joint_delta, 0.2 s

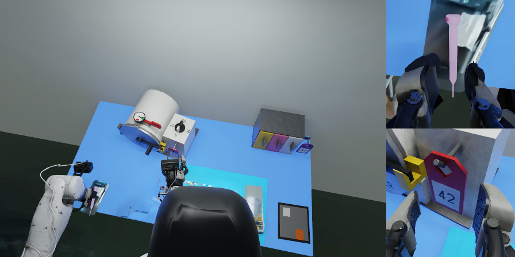R joints -70 -97 38 -77 -86 45 9, 498 95 121, 98 13 -14, 13 -99 0, 58. L joints 90 -41 -95 -104 40 7 -86, 336 441 51, 15 1 -99, 0 -100 -1, 25. Camera 64 4 1167, 48 2 -87, 5 -100 1

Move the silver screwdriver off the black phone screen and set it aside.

R449557499399484448524501 L499531553529470509549497
